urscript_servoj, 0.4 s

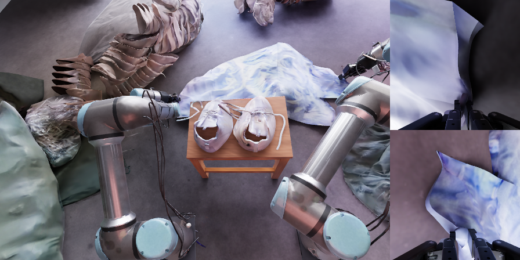R joints 49 -8 26 -86 -64 -53, 767 -597 41, 2 55 -84, -13 83 54, 21. L joints 94 -25 85 -173 -121 -4, 758 318 28, 37 -48 -79, 7 87 -50, 10. Camera 2 3 1145, 43 17 -89, -1 -98 -19
servoj([0.8620, -0.1455, 0.4582, -1.4983, -1.1236, -0.9167]) # right
rq_move(194) # right
servoj([1.6383, -0.4401, 1.4905, -3.0197, -2.1050, -0.0755]) # left
rq_move(226) # left

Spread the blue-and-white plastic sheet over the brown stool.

servoj([0.8602, -0.2366, 0.5854, -1.5496, -1.1035, -0.9068]) # right
rq_move(255) # right
servoj([1.6382, -0.5082, 1.5190, -2.9785, -2.1050, -0.0756]) # left
rq_move(255) # left
